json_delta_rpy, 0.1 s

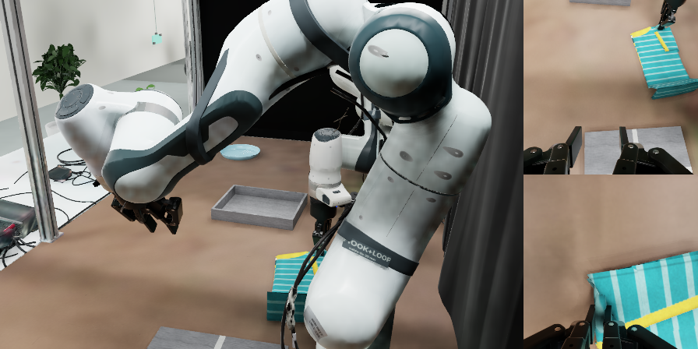R 145 -102 29, 0 0 -100, 6 100 0, 12. L 396 362 300, -8 -54 -84, -100 2 8, 43. Camera -39 1166 758, 26 -90 -36, -96 -27 0

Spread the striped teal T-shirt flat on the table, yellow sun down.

{"right": {"position": {"x": 0.0, "y": 0.0, "z": 2.9}, "rotation": {"roll": -0.1, "pitch": 0.1, "yaw": 0.0}, "grip": 0.00}}
